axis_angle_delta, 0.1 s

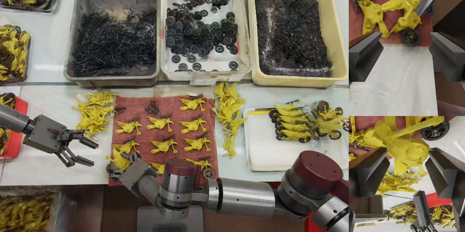R 366 156 67, 37 53 -76, -74 67 11, 40. L 385 241 95, -27 -58 -77, -95 4 30, 51. Camera 282 -30 820, 31 -1 -95, -2 -100 0

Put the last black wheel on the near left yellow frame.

right position: -0.9 -0.3 -1.2; rotation: -0.44 -0.56 0.70 7.8; gripper: 2.9
left position: 0.0 0.0 0.0; rotation: 0.84 0.53 0.11 0.1; gripper: 5.2
